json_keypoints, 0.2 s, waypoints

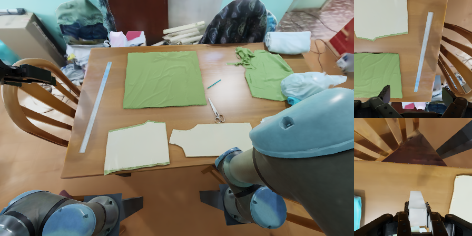R 269 -582 126, 0 0 -100, -8 100 0, 26. L 374 357 421, 46 -2 -89, 1 100 -2, 88. Camera 73 0 757, 44 -7 -90, -8 -100 3
{"right": {"points": [268.3, -581.4, 246.2, 270.5, -604.5, 126.3, 267.0, -558.6, 126.2]}, "left": {"points": [318.4, 359.2, 527.0, 374.4, 410.8, 419.8, 373.4, 303.2, 421.5]}}

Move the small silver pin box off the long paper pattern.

{"right": {"points": [254.2, -622.3, 234.7, 255.4, -632.9, 114.7, 254.0, -612.1, 114.7]}}
